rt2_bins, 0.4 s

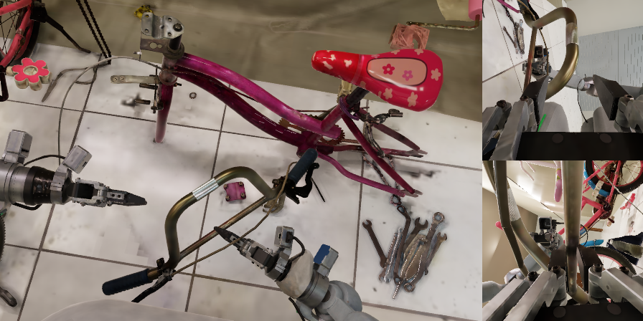R 287 62 282, 31 91 29, 22 22 -95, 11. L 291 202 399, 7 -98 -16, -15 -17 97, 52. Camera 109 -14 1196, 34 6 -94, 18 -98 0

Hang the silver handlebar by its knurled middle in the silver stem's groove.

0 128 128 129 130 128 128 254 128 114 125 128 128 128 127
